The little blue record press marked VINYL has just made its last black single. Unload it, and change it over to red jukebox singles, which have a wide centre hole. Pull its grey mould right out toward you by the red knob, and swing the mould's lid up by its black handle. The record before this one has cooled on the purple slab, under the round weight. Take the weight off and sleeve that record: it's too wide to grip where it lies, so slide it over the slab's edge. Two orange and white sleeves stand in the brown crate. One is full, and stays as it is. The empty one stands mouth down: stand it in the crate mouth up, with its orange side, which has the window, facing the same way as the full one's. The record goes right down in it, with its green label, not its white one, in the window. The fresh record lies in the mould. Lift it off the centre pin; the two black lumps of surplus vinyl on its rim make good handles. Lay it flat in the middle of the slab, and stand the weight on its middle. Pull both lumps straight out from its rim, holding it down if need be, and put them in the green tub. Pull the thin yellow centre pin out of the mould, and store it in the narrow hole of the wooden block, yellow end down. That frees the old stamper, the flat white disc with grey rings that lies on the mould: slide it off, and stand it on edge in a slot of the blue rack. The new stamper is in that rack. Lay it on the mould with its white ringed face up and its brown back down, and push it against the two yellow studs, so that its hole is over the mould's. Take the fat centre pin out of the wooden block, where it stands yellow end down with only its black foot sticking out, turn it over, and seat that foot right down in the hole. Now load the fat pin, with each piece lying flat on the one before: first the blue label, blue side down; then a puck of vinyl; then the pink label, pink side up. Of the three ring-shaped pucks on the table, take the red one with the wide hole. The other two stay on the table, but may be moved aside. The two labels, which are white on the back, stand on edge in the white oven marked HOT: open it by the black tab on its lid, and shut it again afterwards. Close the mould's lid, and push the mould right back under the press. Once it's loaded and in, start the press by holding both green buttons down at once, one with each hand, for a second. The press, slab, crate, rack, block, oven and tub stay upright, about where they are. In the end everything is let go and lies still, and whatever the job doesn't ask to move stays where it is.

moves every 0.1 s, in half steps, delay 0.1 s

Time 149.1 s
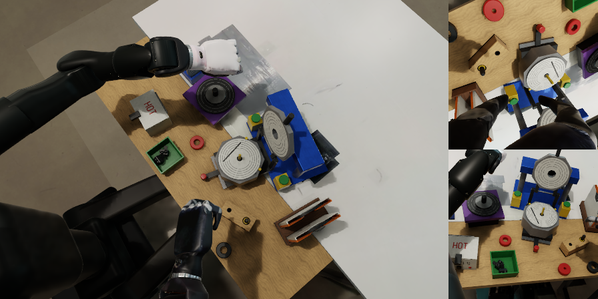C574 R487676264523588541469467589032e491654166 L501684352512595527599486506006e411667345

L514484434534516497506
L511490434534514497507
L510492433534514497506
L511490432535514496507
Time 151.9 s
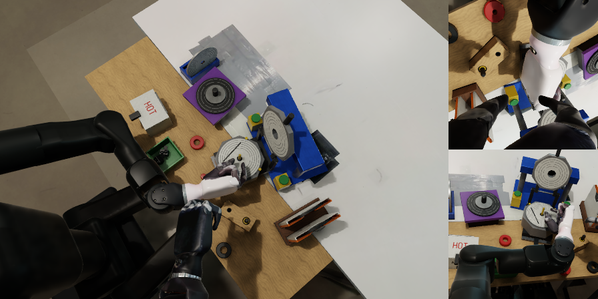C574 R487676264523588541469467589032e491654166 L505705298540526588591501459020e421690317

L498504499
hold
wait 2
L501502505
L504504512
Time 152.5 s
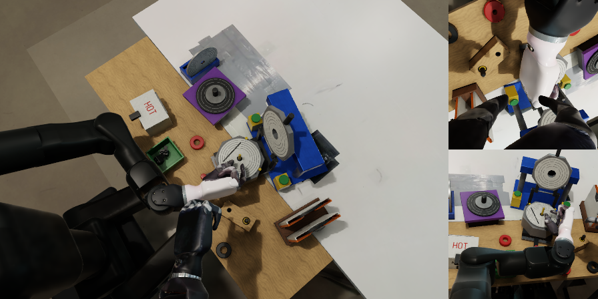C574 R487676264523588541469467589032e491654166 L505706298540527588591501459020e420691316

L506504517
L506504517e487516499
L504504516e486518496
L500510519500496500500
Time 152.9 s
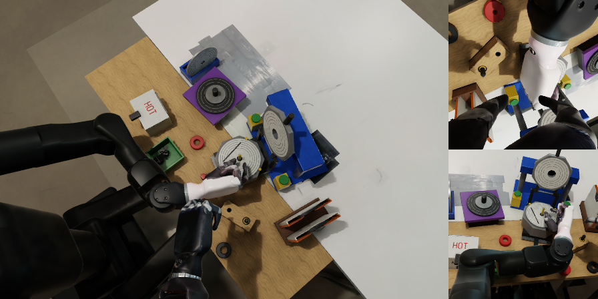C574 R487676264523588541469467589032e491654166 L507706300540526588591500459020e420692316

L502508515
L504506516
L504504516
L504504516
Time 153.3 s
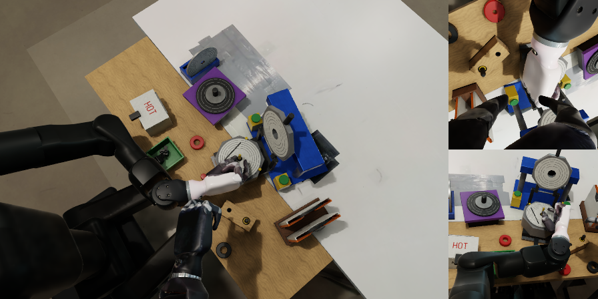C574 R487676264523588541469467589032e491654166 L507707302540526588591501458020e418694316

L503502518e490510501
L502504515e488512500
L500506512
L499504506
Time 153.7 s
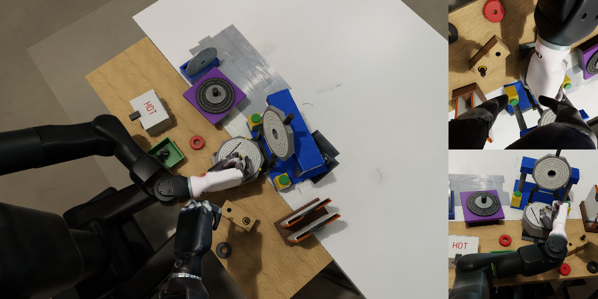C574 R487676264523588541469467589032e491654166 L508708304539526588591500459020e418694316

L498500503500500500477
L499500502500500500477
hold
hold
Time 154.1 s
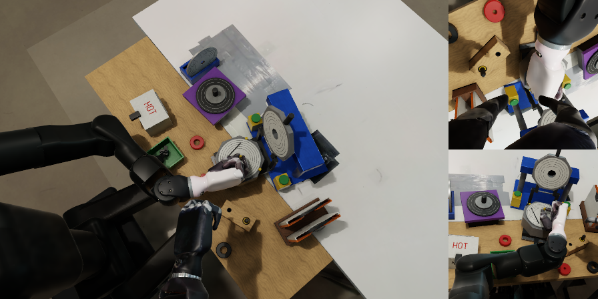C574 R487676264523588541469467589032e491654166 L508708304539526588591500459006e417695316

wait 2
L499494502
L499488502
L501484503
L501482503
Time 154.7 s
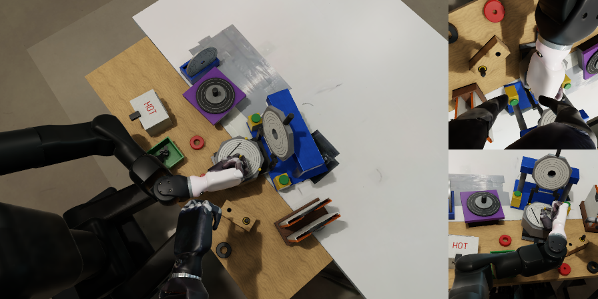C574 R487676264523588541469467589032e491654166 L508707304540526588591500459006e418694316

L501480503
L499480502
L500480500e501500498
L501486503e499504497
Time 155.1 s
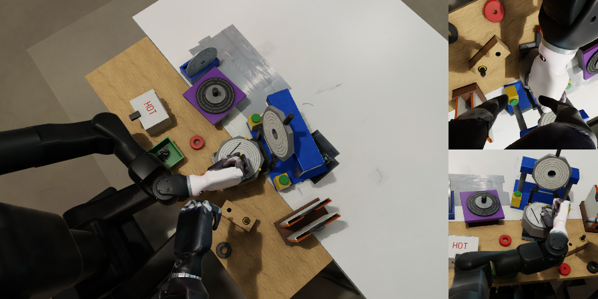C574 R487676264523588541469467589032e491654166 L508704304540526588591501459006e418693317

L500486500
L500484500
L502480501
L500480500
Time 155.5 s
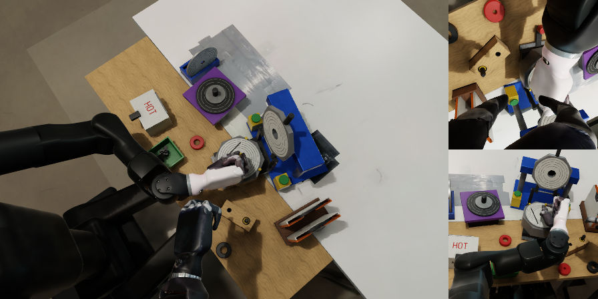C574 R487676264523588541469467589032e491654166 L508702305540526588591501459006e418693317

L500480500
L500482500
L501482503
L501484503
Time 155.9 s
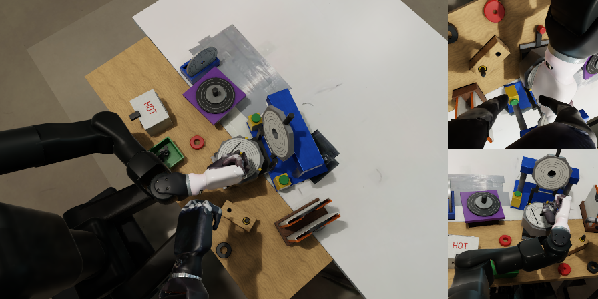C574 R487676264523588541469467589032e491654166 L508699304540526588591500459006e419692317

L499490502
L499496502
hold
hold
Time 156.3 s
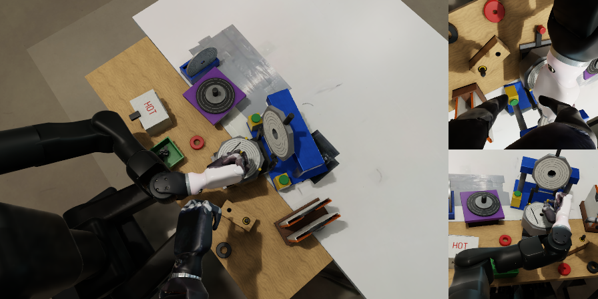C574 R487676264523588541469467589032e491654166 L508698304540526588591500459006e419691318

R505486510512500512500 L491490511486500503500
R511472521521500524500 L482482519473502507500
R519468523523504528500 L478470529464502506500
R521470524523504528500 L476468532462502505500
R515472525525502529500 L477468531464502506500e485470552
